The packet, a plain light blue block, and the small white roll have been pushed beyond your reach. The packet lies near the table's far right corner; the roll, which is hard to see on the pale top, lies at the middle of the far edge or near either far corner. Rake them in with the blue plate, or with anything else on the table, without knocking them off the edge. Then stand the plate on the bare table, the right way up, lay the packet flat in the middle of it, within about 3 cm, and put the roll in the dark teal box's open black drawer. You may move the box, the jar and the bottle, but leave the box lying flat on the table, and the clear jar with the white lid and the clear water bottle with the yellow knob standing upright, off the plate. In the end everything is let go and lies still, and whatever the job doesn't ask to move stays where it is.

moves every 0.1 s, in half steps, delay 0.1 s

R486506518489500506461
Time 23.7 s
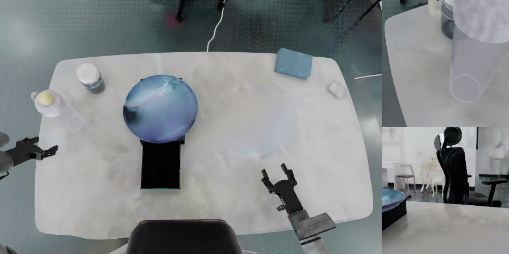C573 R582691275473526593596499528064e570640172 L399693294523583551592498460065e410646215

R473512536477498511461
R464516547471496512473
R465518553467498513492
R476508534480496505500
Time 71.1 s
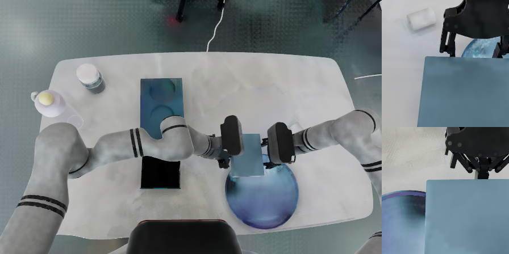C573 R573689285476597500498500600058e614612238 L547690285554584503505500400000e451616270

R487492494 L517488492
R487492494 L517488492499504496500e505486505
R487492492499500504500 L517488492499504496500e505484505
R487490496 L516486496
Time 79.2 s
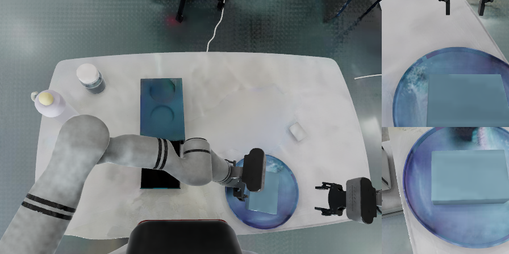C573 R614686252474597505519500598058e621598198 L558687262554583490482500402064e464599272

hold
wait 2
L497498505e492502503
L490494516498498498500e480506505
L480490531495494497500e463508509
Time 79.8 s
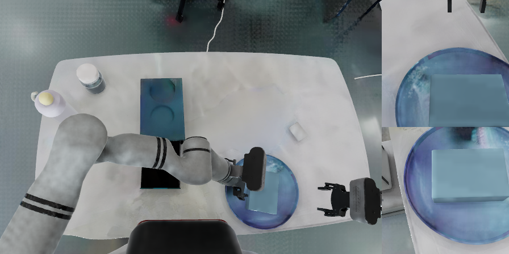C573 R615685251474596505519500598058e621598197 L557686263555583490481500402064e462599272

L466486549493490495500e447512511
L452484563493488493500e431518512
L435486572493486493500e414522508
L416488578493484493500e403526501
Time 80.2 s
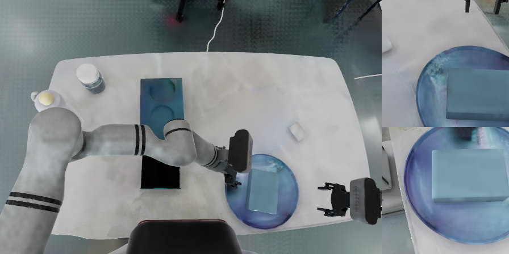C573 R614685251474596505519500598058e621598197 L550683272559580490486498401064e451602274

L398492581491482493500e392528491
L378496579493482493500e384530480
L361502572493482493500e380530466
L343508562495482495500e378528450
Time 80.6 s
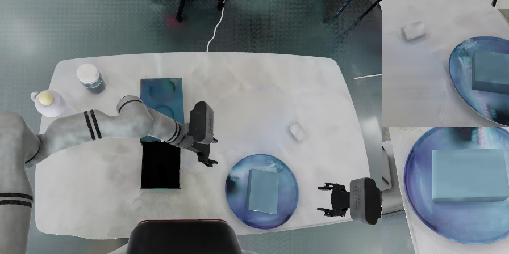C573 R614685251474596505519500598058e621598197 L529681288564577493496494400064e430607271

L329512548495482497500e378524436
L320516527497484496500e384518421
L315518507500484498500e391510410
L315516487500486500500e402502403
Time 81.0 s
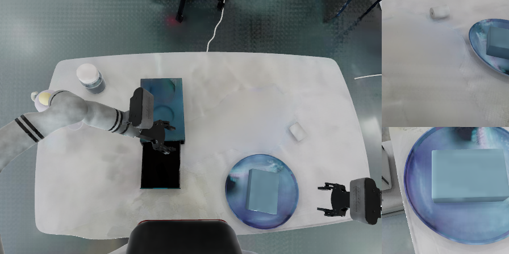C573 R614685251474596505519500598058e621598197 L495683296567574499505494400064e406611258

L320512470500488502500e415494399
L330510455501490504500e429486397
L344506441501494506500e442478399
L360502435501496506500e453472406
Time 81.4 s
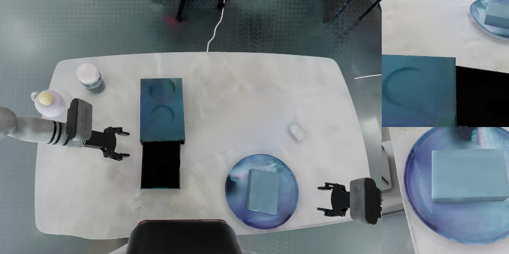C573 R614685251474596505519500598058e621598197 L457684288566575505510497401064e389609236

L378498432501496506500e464468412
L398494431501498506500e473468421
L417492437501500506500e481468434
L436492448501500506500e489472449
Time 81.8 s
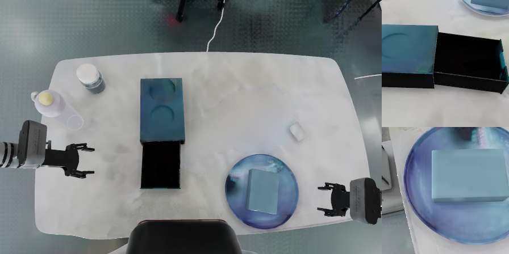C573 R614685251474596505519500598058e621598197 L437684277563577506510500401064e383605222

L454492460e493480463
L474494475e497488478
L490498489e499494492
hold
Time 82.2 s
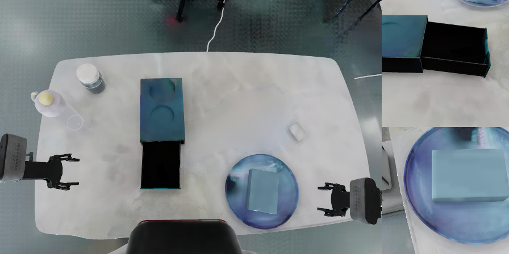C573 R614685251474596505519500598058e621598197 L430682270561579506510500401064e381601215

hold
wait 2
R502506526501512496507
R503510552501522494507
R504512570505524493500
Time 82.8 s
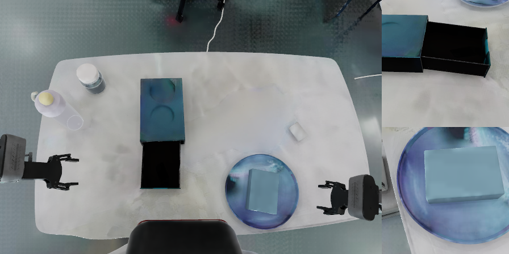C573 R615686254476597506526500597061e621598199 L429682270561579507510500401064e381601215

R504514574505526493500
R504512556503518495500
R502510558503518495500
R505514566503526494500
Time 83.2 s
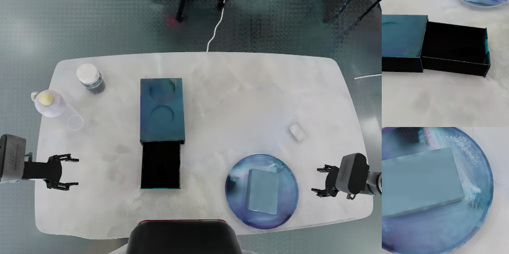C573 R616689268482598512544497590063e622601206 L429682270561579507510500401064e381601215

R502510558505518495500
R502510556505518495500
R505514564503526494500
R502508556503518495500
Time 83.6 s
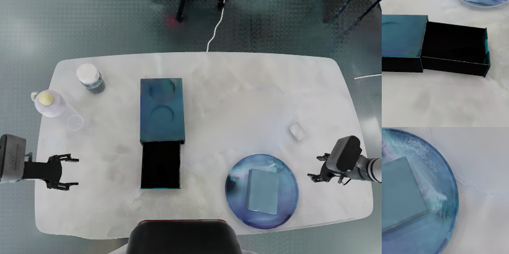C573 R617691278488598517557493582063e622604212 L429682270561579507510500401064e381601215

R502508556503518495500
R507514566503526494500
R502510556505518495500
R499508549505516495500
